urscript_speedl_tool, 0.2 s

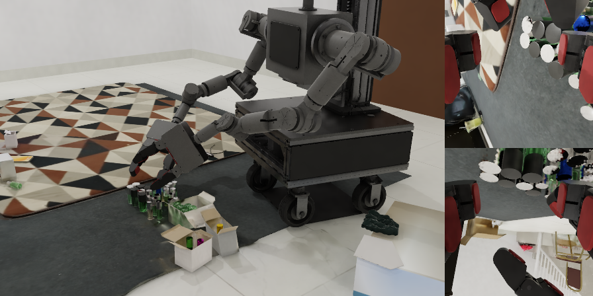R -320 828 1935, -35 52 -78, 93 11 -35, 106. L -310 794 1888, -72 60 34, 52 80 -31, 106. Camera 947, 0 34 94, 100 0 0

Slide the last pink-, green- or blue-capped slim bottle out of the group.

speedl(in_tool([0.009, -0.006, -0.005, 0.03, -0.11, 0.01]), a=5) # right
rq_move(0) # right
speedl(in_tool([-0.009, 0.003, 0.002, 0.00, 0.00, 0.01]), a=5) # left
rq_move(1) # left
